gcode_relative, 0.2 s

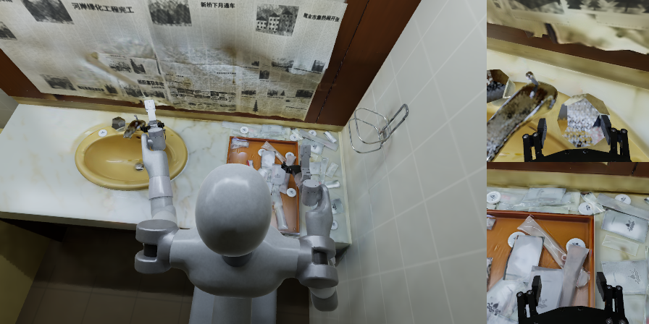R 458 -212 118, 78 14 -61, 15 -99 -2, 71. L 619 478 88, 67 43 -61, 42 -89 -16, 71. Camera -127 -16 1193, 47 2 -88, 9 -100 2

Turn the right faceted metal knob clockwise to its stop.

T2 G91 G1 X-8.2 Y-0.2 Z5.0
